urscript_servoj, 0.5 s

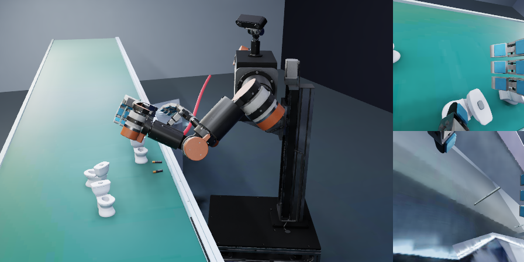R joints 113 -86 21 36 -66 -105 -12, 560 -495 -80, 69 15 -71, -16 99 4, 141, tips -102 -34 149, -164 -200 127, -135 -219 125, -105 -237 123. L joints -135 -69 -85 71 -94 -81 -90, 616 281 150, 40 19 -90, 67 -73 14, 68, tips -101 58 140, -115 141 143, -86 154 141, -57 167 137. Torso joints 455. Base. Head 46 40. Camera 199 2168 840, 6 -94 -34, -100 -7 0
servoj([1.9766, -1.5026, 0.3745, 0.6272, -1.1476, -1.8263, -0.2170]) # right
rq_move(1) # right
set_thumb([-0.102, -0.034, 0.149]) # right
set_index([-0.164, -0.200, 0.127]) # right
set_middle([-0.135, -0.219, 0.125]) # right
set_ring([-0.105, -0.237, 0.123]) # right
servoj([-2.3598, -1.1988, -1.4826, 1.2414, -1.6477, -1.4193, -1.5725]) # left
rq_move(135) # left
set_thumb([-0.101, 0.058, 0.140]) # left
set_index([-0.115, 0.141, 0.143]) # left
set_middle([-0.086, 0.154, 0.141]) # left
set_ring([-0.057, 0.167, 0.137]) # left
set_torso([0.455])
set_base([0.000, 0.000, 0.0000])
set_head([0.7963, 0.6965])

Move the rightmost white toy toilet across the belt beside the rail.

servoj([-2.3639, -1.2691, -1.4304, 1.2193, -1.6260, -1.4185, -1.5165]) # left
rq_move(128) # left
set_index([-0.115, 0.140, 0.143]) # left
set_ring([-0.057, 0.166, 0.137]) # left
set_base([0.000, 0.000, -0.0022])
